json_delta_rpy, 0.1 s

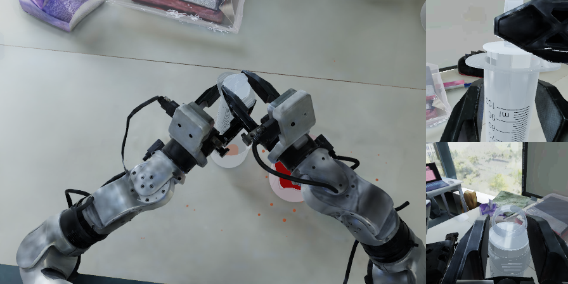R 360 -14 275, 74 67 1, 67 -74 -8, 29. L 365 -16 226, 77 -64 6, -64 -77 -1, 38. Camera 80 1 925, 29 2 -96, 6 -100 0

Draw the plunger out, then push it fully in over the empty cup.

{"right": {"position": {"x": -0.2, "y": 0.1, "z": -0.9}, "rotation": {"roll": 0.5, "pitch": -0.1, "yaw": 0.0}, "grip": 0.00}, "left": {"rotation": {"roll": 0.0, "pitch": 0.2, "yaw": 0.0}, "grip": 0.34}}
